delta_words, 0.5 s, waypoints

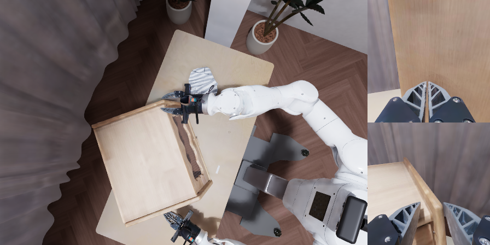R -72 862 164, -93 36 6, 6 -1 100, 35. L -77 1026 -283, -81 16 56, 57 0 82, 0. Camera 1249, 0 99 11, 100 0 0

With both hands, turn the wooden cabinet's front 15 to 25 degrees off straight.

R left 9 up 3 away 5 tipaway 1 ccw 14 tipright 11 open 1 L right 189 down 38 away 59 tipnear 1 cw 8 tipright 2
